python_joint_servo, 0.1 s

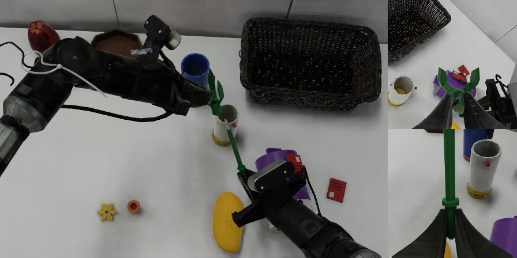R joints 34 87 -25 -11 -26 10, 294 -90 138, 66 54 -52, 61 -79 -5, 9. L joints -21 101 -92 -49 60 41, 367 -1 307, 17 -80 -57, -72 -49 48, 9. Camera 16 -16 951, 41 3 -91, 7 -100 0
right.servo_j([0.601, 1.518, -0.436, -0.188, -0.457, 0.182])
right.gripper.move(0.009)
left.servo_j([-0.369, 1.757, -1.605, -0.861, 1.040, 0.721])
left.gripper.move(0.009)

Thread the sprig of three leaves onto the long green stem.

right.servo_j([0.583, 1.525, -0.388, -0.219, -0.580, 0.181])
right.gripper.move(0.000)
left.servo_j([-0.396, 1.768, -1.604, -0.884, 1.014, 0.703])
left.gripper.move(0.004)
